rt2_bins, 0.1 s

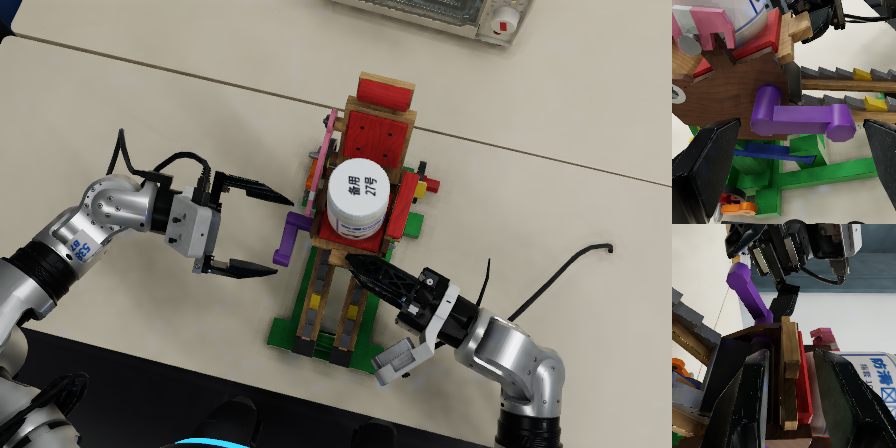R 275 -30 161, 29 96 -1, 1 0 100, 24. L 291 62 136, 6 -97 -24, -92 4 -38, 72. Camera 143 -40 808, 25 6 -97, 23 -97 0

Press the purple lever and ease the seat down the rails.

0 128 129 128 128 128 128 178 128 126 128 128 128 128 30
